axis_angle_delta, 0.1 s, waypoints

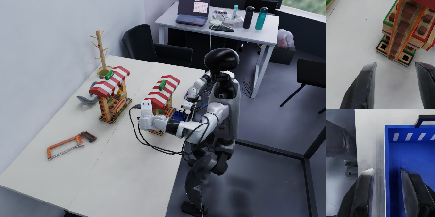R 164 -16 23, 4 69 -72, 100 -9 -2, 20. L 304 192 206, 26 -73 -64, -92 -39 6, 32. Camera 13 864 972, 23 -68 -70, -95 -31 0

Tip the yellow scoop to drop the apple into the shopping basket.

right position: 0.0 0.2 0.2; rotation: 0.84 -0.41 0.36 1.0; gripper: 2.1
left position: 0.0 0.0 0.0; rotation: 0.20 0.61 0.77 0.4
